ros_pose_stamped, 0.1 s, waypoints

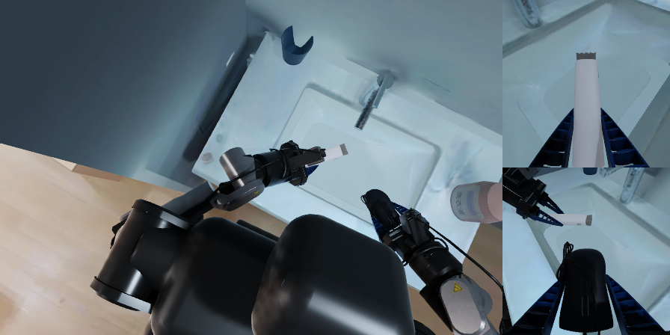R 265 -232 187, 44 59 -68, 81 -59 0, 58. L 326 -12 108, 53 -57 -63, -73 -68 0, 34. Camera 119 89 1173, 11 5 -99, 42 -91 0
right_pose: {position: {x: 0.2645, y: -0.2322, z: 0.1870}, orientation: {x: -0.816, y: -0.415, z: -0.360, w: 0.180}}
right_gripper: {position: 0.0582}
left_pose: {position: {x: 0.3264, y: -0.0122, z: 0.1078}, orientation: {x: 0.829, y: -0.360, z: 0.392, w: 0.173}}
left_gripper: {position: 0.0339}

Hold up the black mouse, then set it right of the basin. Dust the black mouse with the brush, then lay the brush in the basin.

right_pose: {position: {x: 0.2262, y: -0.3316, z: 0.1773}, orientation: {x: -0.827, y: -0.380, z: -0.376, w: 0.172}}
right_gripper: {position: 0.0177}
left_pose: {position: {x: 0.3649, y: -0.0825, z: 0.0529}, orientation: {x: 0.826, y: -0.380, z: 0.376, w: 0.176}}
left_gripper: {position: 0.0000}
